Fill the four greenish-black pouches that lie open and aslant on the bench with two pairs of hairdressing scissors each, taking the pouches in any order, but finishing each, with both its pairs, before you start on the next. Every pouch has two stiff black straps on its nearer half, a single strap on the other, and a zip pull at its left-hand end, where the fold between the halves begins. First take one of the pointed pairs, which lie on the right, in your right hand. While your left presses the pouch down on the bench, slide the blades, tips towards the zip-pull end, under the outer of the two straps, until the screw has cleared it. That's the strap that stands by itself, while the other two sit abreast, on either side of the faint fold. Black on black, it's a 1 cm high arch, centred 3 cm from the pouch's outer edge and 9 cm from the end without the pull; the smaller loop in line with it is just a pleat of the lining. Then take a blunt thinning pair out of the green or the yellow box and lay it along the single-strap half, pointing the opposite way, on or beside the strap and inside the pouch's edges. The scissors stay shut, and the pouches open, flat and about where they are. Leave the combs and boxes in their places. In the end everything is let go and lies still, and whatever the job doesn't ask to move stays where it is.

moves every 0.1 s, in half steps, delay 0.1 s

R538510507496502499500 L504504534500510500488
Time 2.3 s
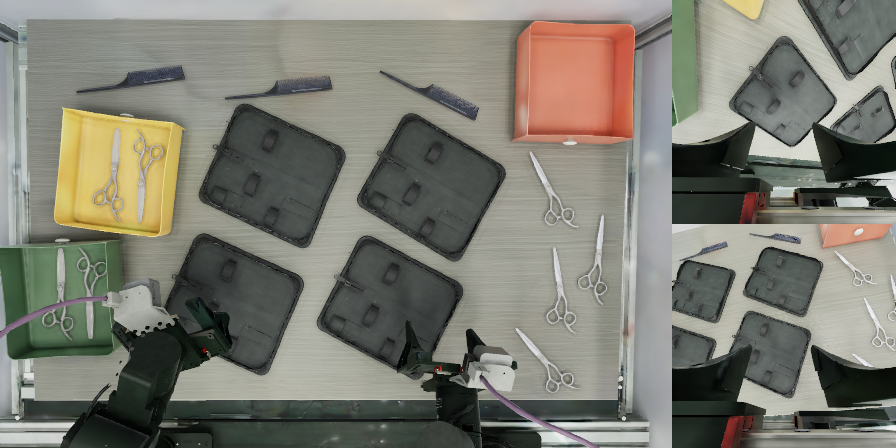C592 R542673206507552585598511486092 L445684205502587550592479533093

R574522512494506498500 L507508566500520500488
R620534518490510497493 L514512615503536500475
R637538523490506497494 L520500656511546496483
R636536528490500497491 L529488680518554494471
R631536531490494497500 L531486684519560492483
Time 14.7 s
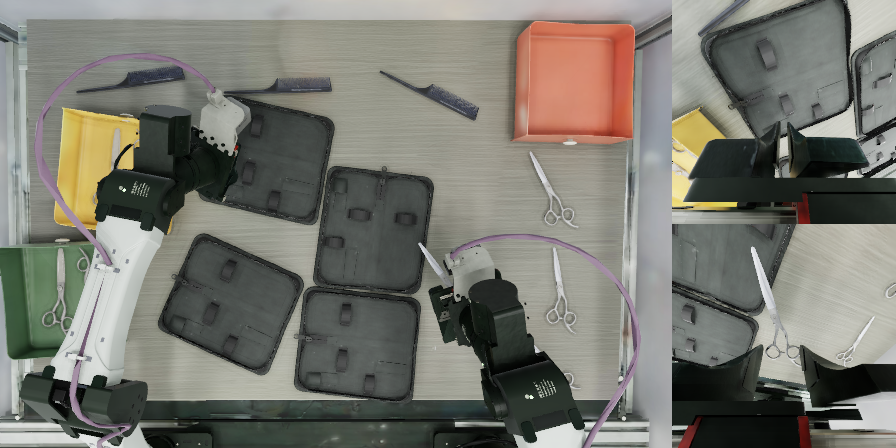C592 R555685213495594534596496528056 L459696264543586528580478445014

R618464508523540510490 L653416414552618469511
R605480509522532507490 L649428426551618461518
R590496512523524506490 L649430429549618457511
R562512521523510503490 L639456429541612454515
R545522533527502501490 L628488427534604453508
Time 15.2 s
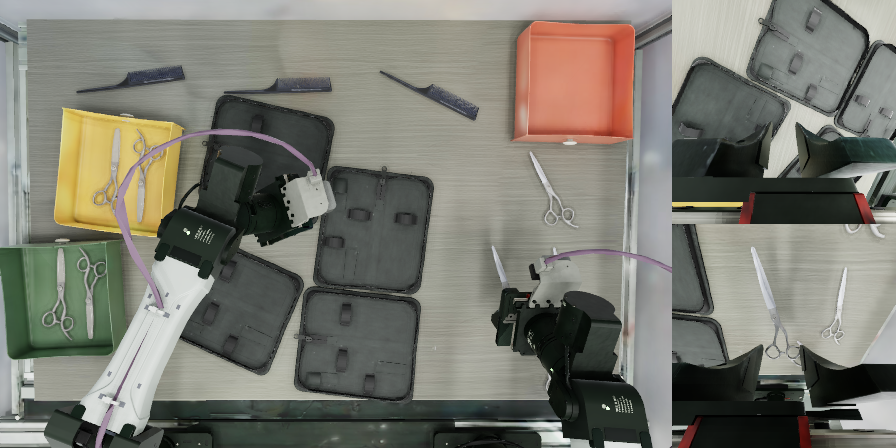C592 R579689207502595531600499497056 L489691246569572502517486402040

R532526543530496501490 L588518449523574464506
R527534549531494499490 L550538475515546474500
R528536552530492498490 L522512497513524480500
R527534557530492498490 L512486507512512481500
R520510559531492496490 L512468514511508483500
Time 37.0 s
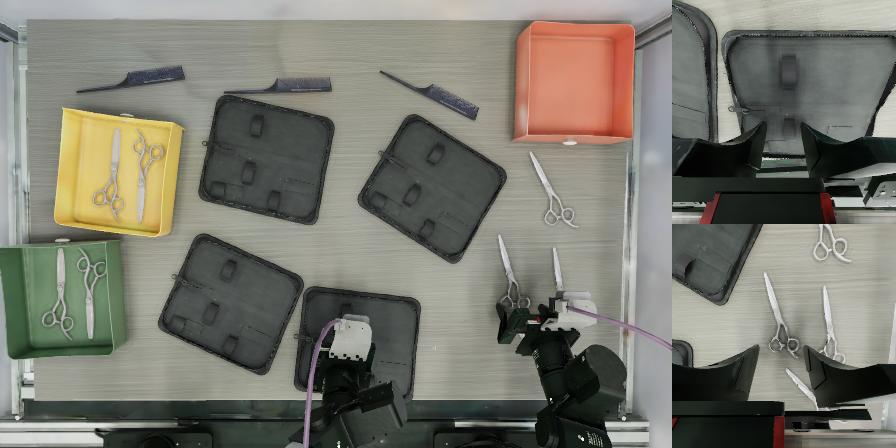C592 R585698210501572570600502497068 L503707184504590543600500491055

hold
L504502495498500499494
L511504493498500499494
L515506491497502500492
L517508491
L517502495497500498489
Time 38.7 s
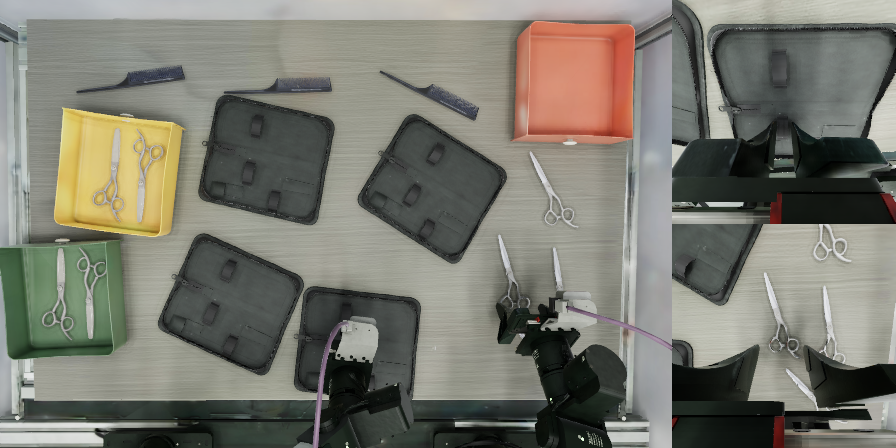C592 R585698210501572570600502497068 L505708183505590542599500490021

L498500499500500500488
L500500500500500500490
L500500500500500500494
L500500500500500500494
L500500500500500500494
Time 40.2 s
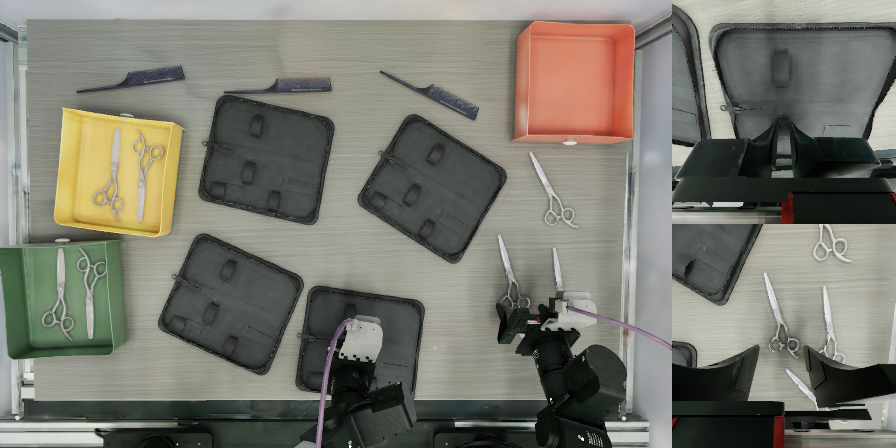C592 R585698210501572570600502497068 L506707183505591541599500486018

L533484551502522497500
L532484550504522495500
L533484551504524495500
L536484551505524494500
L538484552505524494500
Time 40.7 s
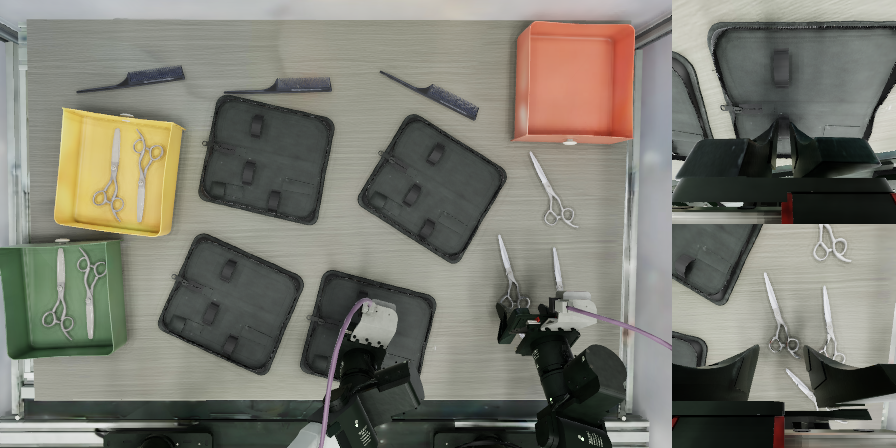C592 R585698210501572570600502497068 L510708190509592538597501474018

L539484554507522495500
L541486555505522494500
L538490555505522494500
L537494554505522494500
L535496553505522494500
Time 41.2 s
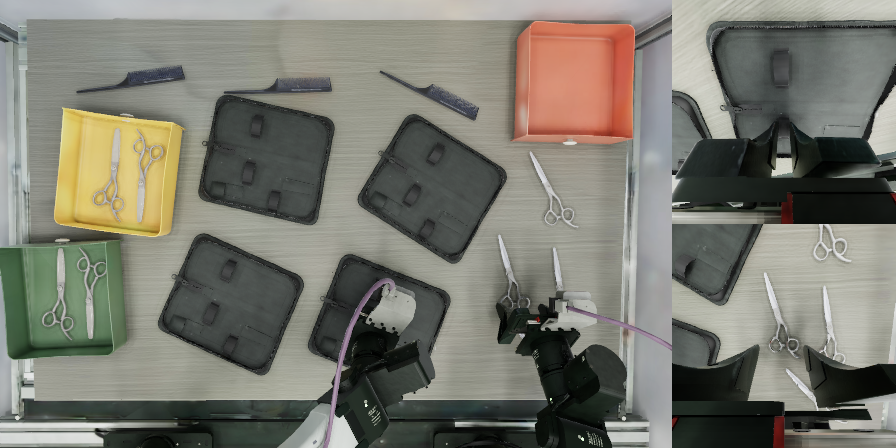C592 R585698210501572570600502497068 L515708197514592536593501463018

L537500554505520494500
L528500545505516494500
L521500534507510495500
L513500528507506495500
L512500524507504495500
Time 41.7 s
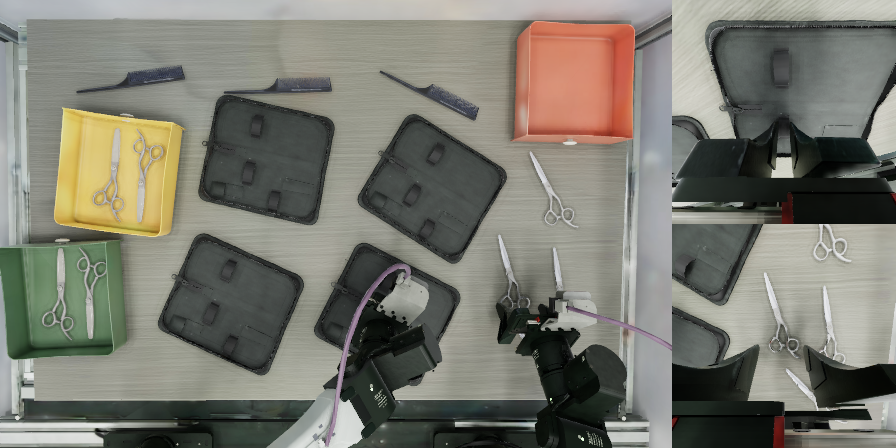C592 R585698210501572570600502497068 L518708200517592534590500456018

L512500524507504495500
L512500524507504495500
L510500523507502495500
L508500522505500497500
L508500522505500497500
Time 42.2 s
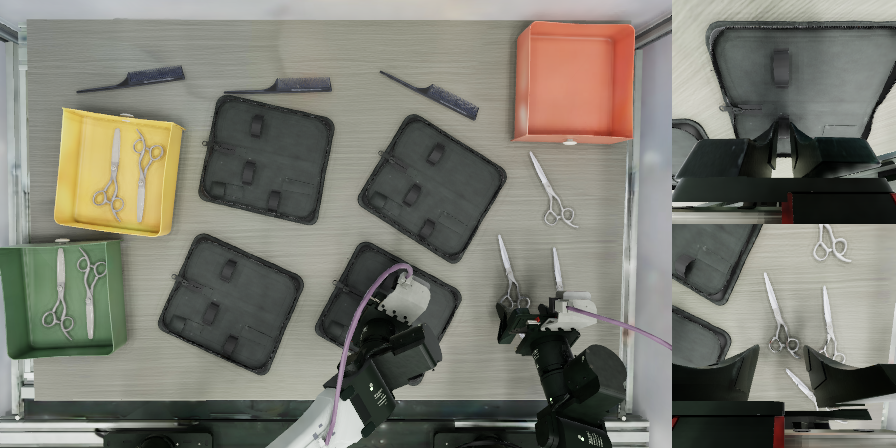C592 R585698210501572570600502497068 L518708201518592535589499454018

L508500519505500497500
L506500518505498497500
L505500517505498497500
L505500514
L503500512
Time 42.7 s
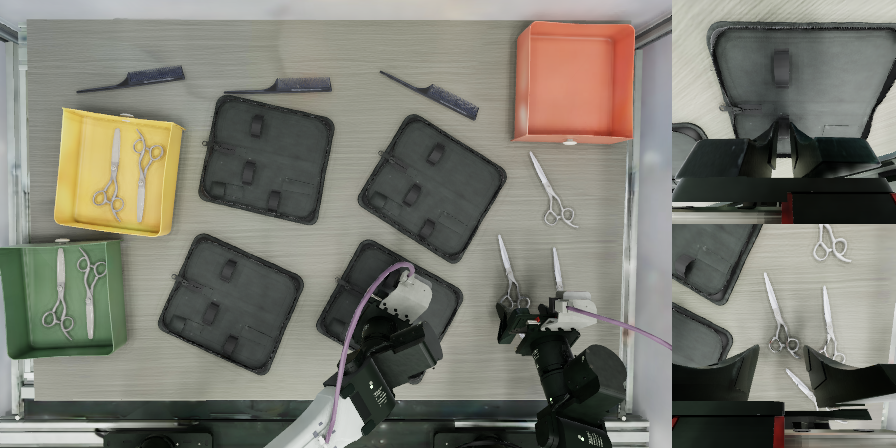C592 R585698210501572570600502497068 L519708202520592535588499453018

L501500511
L500500510
L500494510503496500490
L500488510
L500488510
L501488508
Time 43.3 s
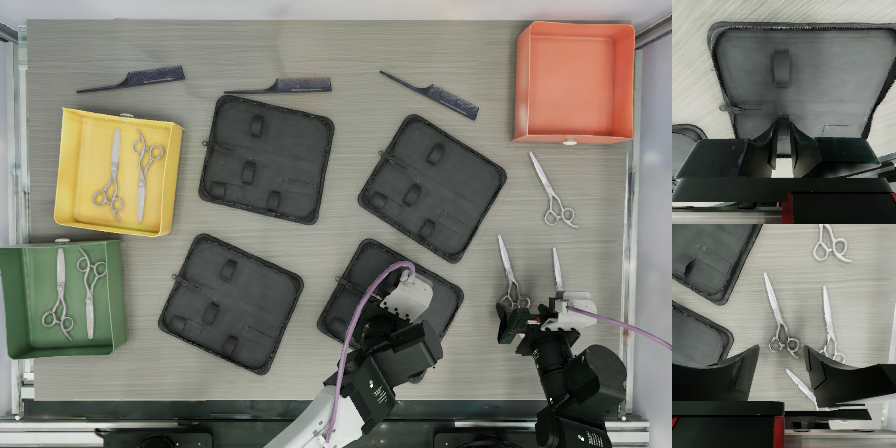C592 R585698210501572570600502497068 L519708203520591535589499454018

L499490504
L498490503
L498492503
L498494503
L498494503
L498496503
L498496503503498500514
L498496503503498500514
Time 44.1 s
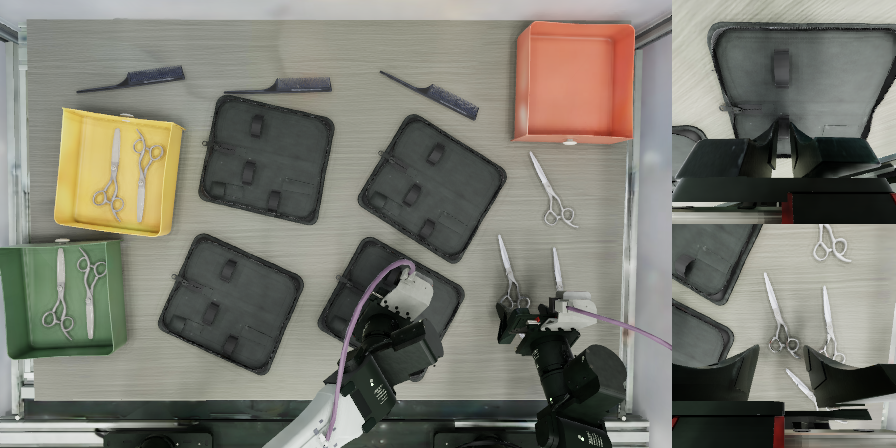C592 R585698210501572570600502497068 L520708203520591536589499454018

L498496503503498500512
L495498496
L493498489
L493498489
L493498489
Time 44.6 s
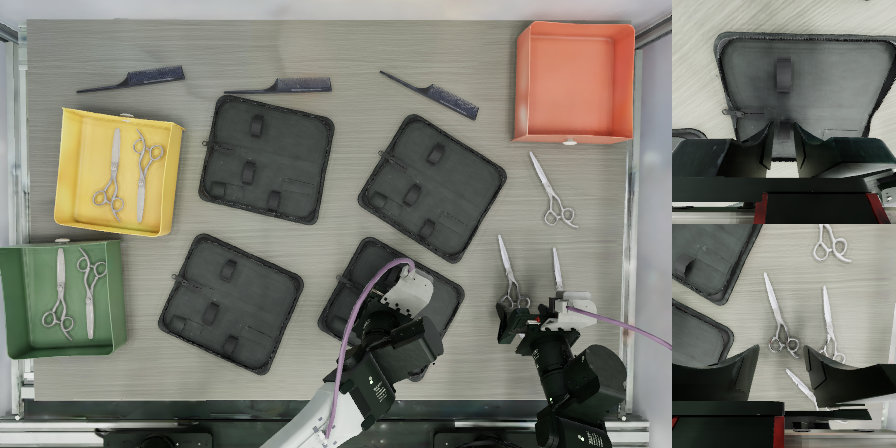C592 R585698210501572570600502497068 L520708205521590538589498455031

L493492489498500503513
L493486489498500503513
L493464492498500503509
L496444492
L493410499
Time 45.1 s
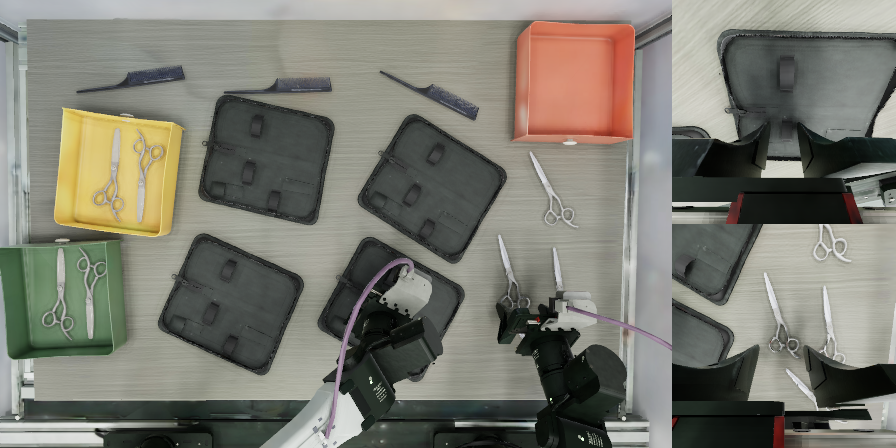C592 R585698210501572570600502497068 L518707204518591537589501455043

L493380509
L468372541503498492500
L441374566505494491500
L410406595506490492500
L399436609506490492500
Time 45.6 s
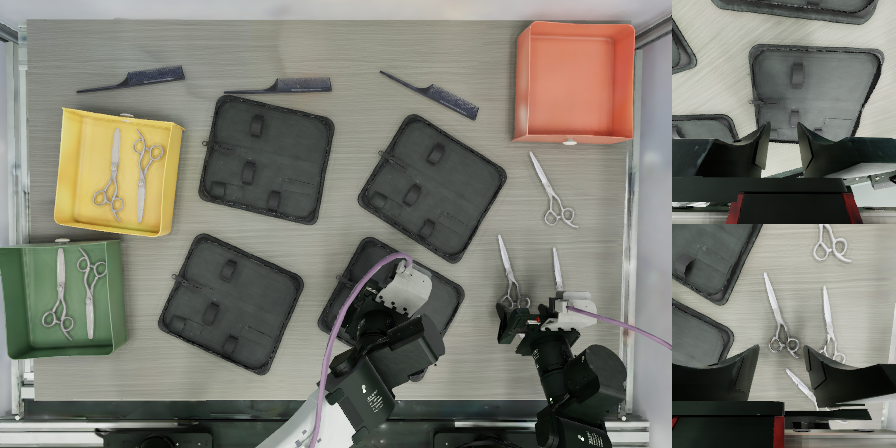C592 R585698210501572570600502497068 L512692213516590539591501459043

L404462610507492491500
L410478602509496492500
L416482601510496490505
L422476606513498487505
L422472612515496487505
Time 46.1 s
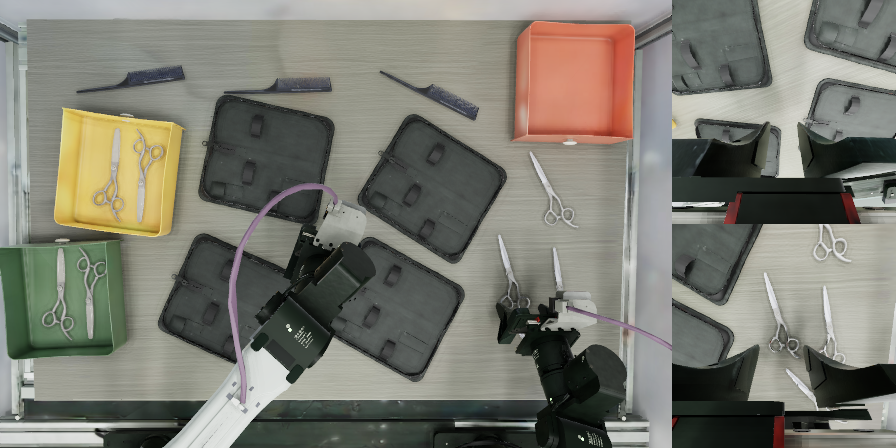C592 R585698210501572570600502497068 L491691234512589544596502471047

L420474615515496487500
L422476616516496490500
L425480619516498490500
L435490619516498490500
L438504614515500491500
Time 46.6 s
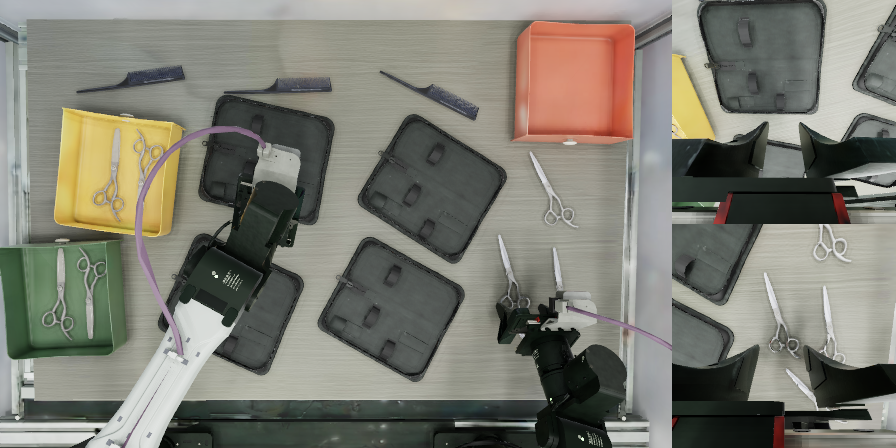C592 R585698210501572570600502497068 L471690256509585551598501481049

L458528589511502493500
L476544570509506492500
L495554552509510492500
L504560544509510492500
L509554530506510492500
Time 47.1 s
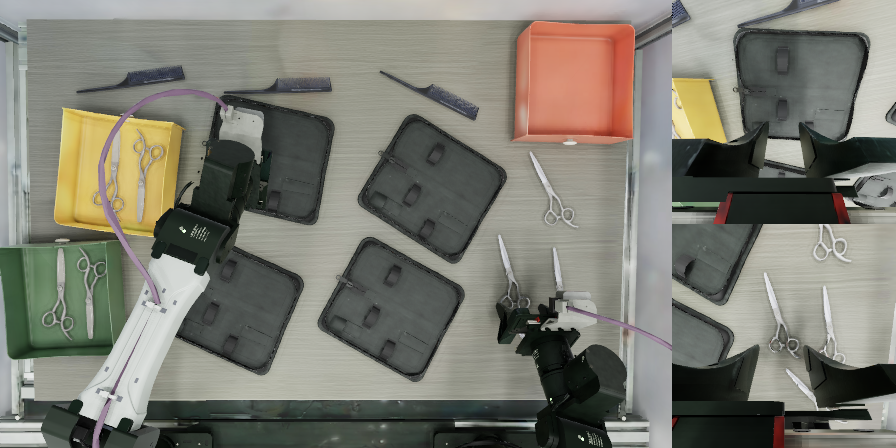C592 R585698210501572570600502497068 L462699267508584554599501483049

L507550521505508494500
L506542515503506492500
L509534512505506494500
L510524513505506494500
L510516510502506494500
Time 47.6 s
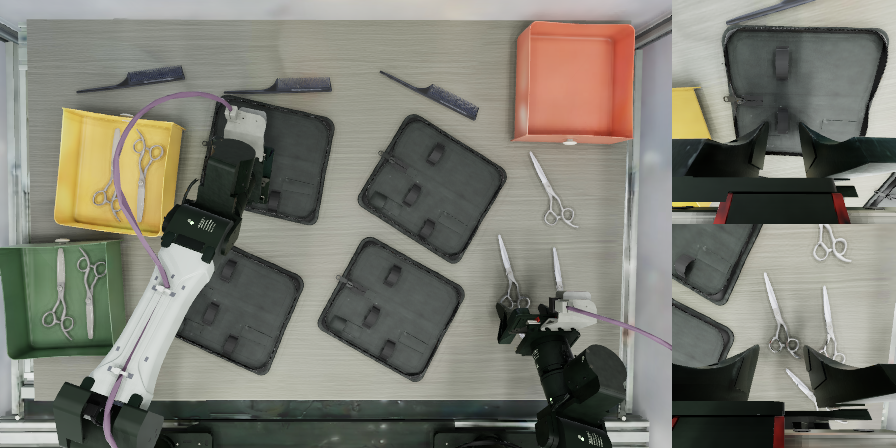C592 R585698210501572570600502497068 L462706269509583555598501482049

L508510509502506494500
L508508506501506496500
L508506506502506494500
L508506506501506496500
L506506505501506496500
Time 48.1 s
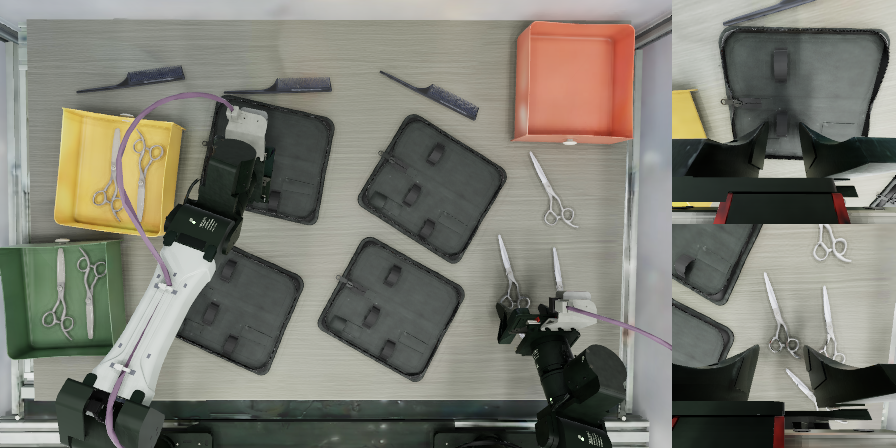C592 R585698210501572570600502497068 L463707269510583555598500482049

L503506502
L502504501
hold
hold
hold
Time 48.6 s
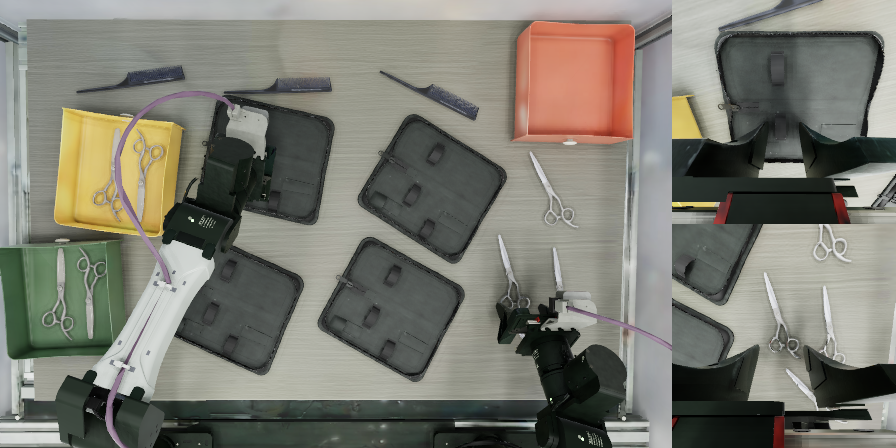C592 R585698210501572570600502497068 L463707270513582556598498479049

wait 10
L494500501500498500494
L492500504500498500494
L492500504500498500487
L492500504499498502487
L493498502499498502487
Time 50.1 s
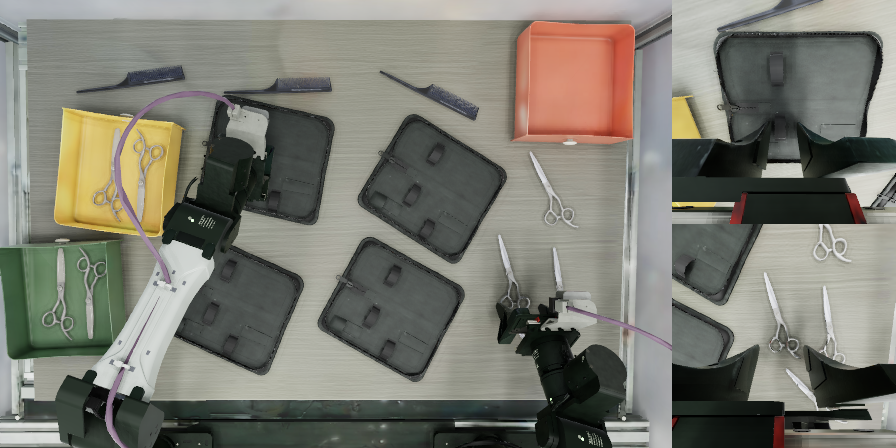C592 R585698210501572570600502497068 L463707270514582556598498479035

L493498502499498502487
L493500502499498502487
L494500501499498502487
L499500502499500502487
L503500500499502502489
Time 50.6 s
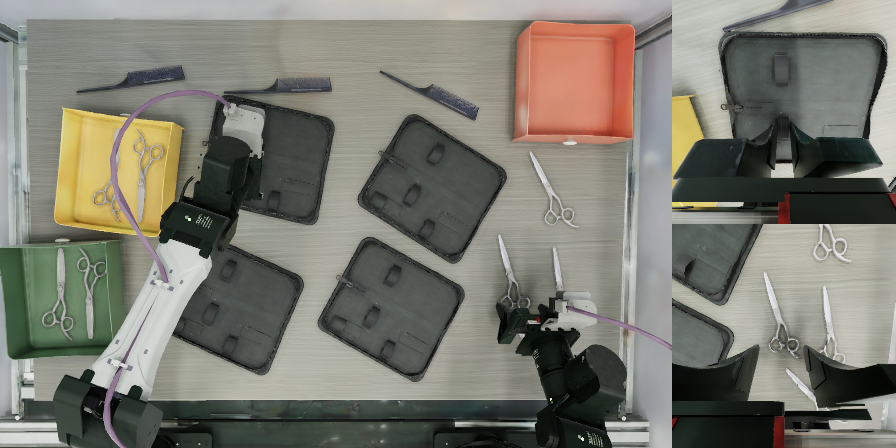C592 R585698210501572570600502497068 L462707271513582556598498480019

L503498500500502500490
L503498500500502500494
L503500500500502500494
L503498500500502500494
L503500500500502500504
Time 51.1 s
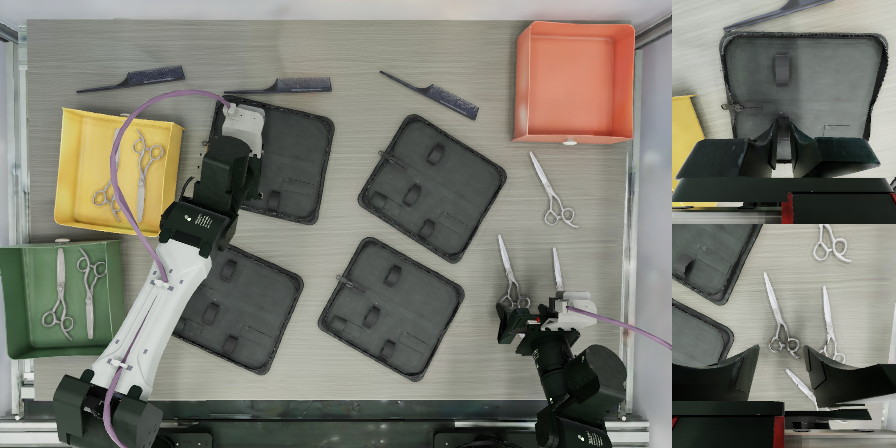C592 R585698210501572570600502497068 L462707271513582556598498480018

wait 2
L500492500
L500484500
L502484494500506500500
L504484488500512500500
L507484485500518500500
L509484479500522500500
L513484474501526498500
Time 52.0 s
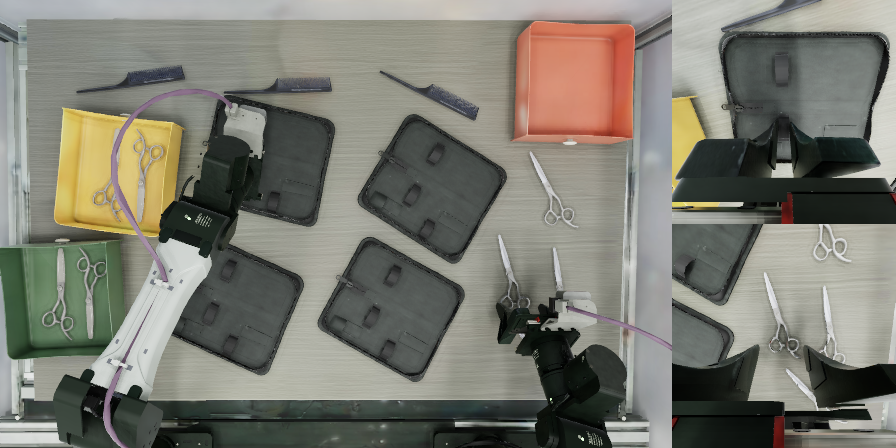C592 R585698210501572570600502497068 L462707270514583555597499477018

L513486470500528497500
L514486465500528497500
L514488465498528496500
L513488467498522496500
L511488473498516496500
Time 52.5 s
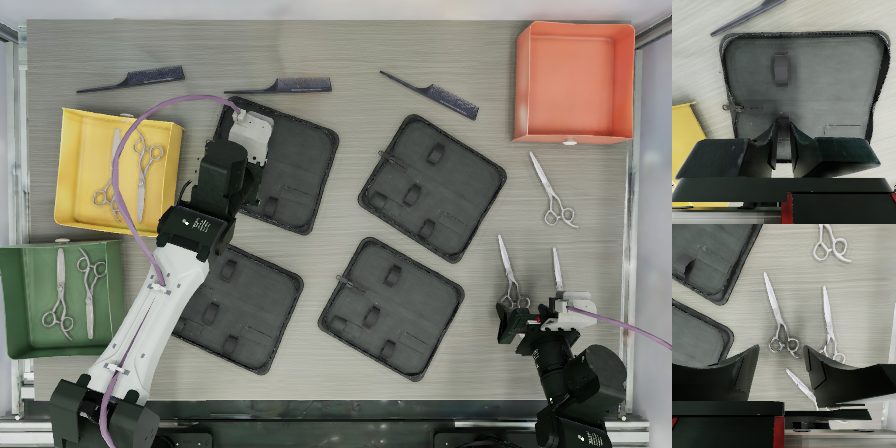C592 R585698210501572570600502497068 L462707268519582554594501466018

L510490475497512495500
L510492477497510495500
L508494476497510495500
L508498476497508495500
L508498476497508495500
L508496476497508495500
L510498477497508495500
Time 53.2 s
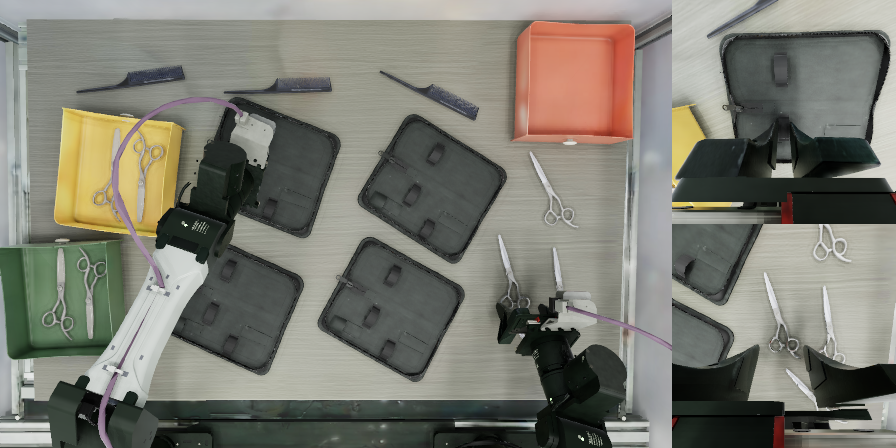C592 R585698210501572570600502497068 L462707268520582554593501464018

L508498476497508495500
L509498479497508495500
L508498481495506496500
L507498488495502496500
L506498489
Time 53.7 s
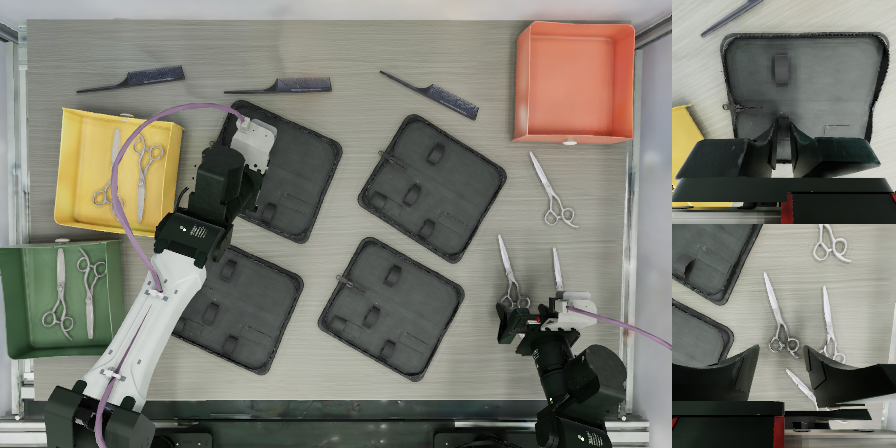C592 R585698210501572570600502497068 L463707267522582553592500461018

L505496491
L505498491
L503498492
L502498497
hold
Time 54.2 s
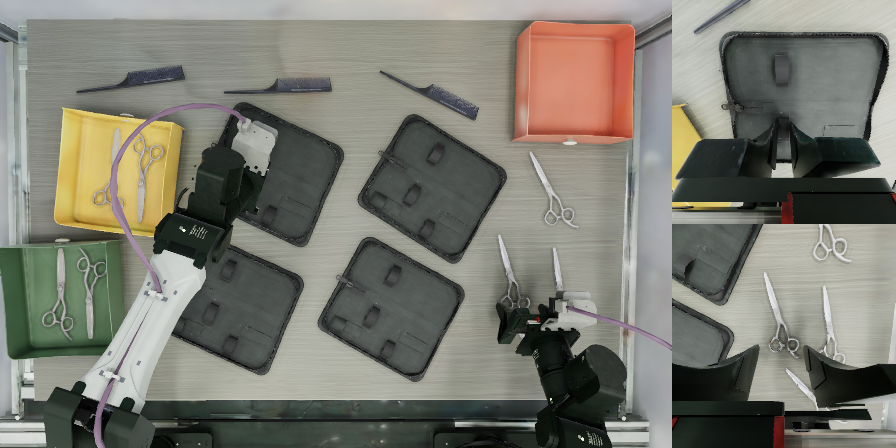C592 R585698210501572570600502497068 L463707265524583551591498460018

hold
hold
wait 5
R502514501 L500496503500498500514
R502530504 L500496503
R502538504 L499496504502500501520
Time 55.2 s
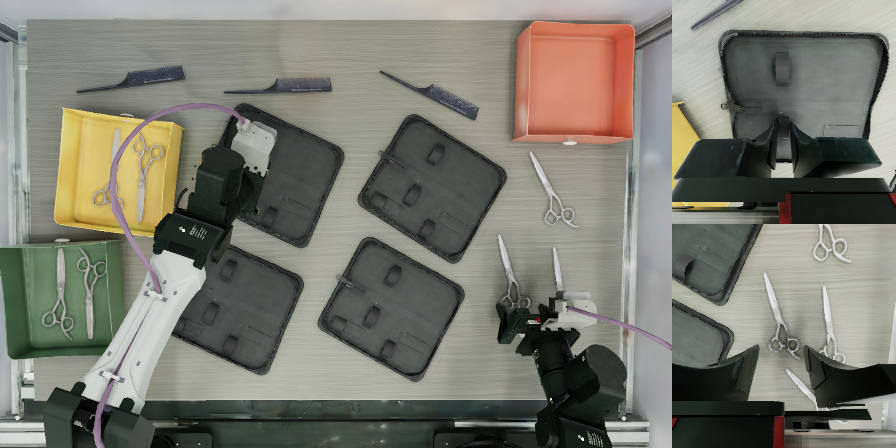C592 R585699211501572570600502497068 L464707264526583550592496460030

R500542500 L491498508503498505509
R500532500 L490482510503498505506
R501526506 L486466512505498507500
R499518504 L475452519502498501492
R499514502 L469440529499500494492
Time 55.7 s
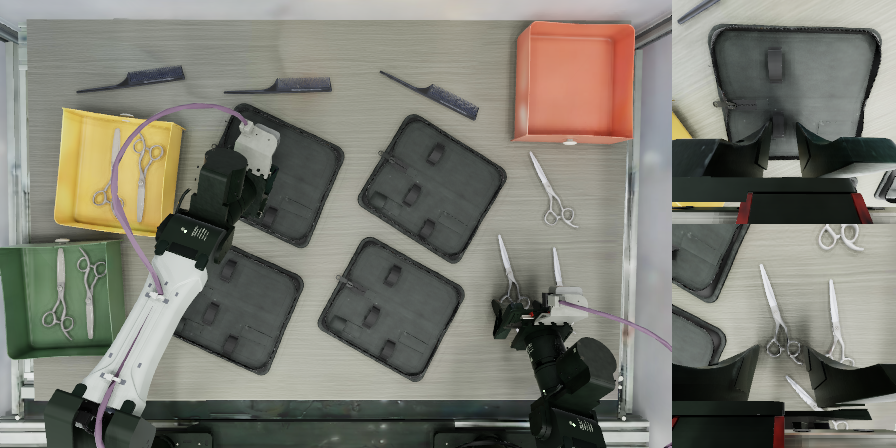C592 R585705210501573569600502497068 L464707262525585546592495460037

R499506502 L455440551497500485476
R498506499 L442452564492502478482
R498508496 L435480563487504477473
R497508495 L437514548480508477485
R497508495 L465534518481512485492
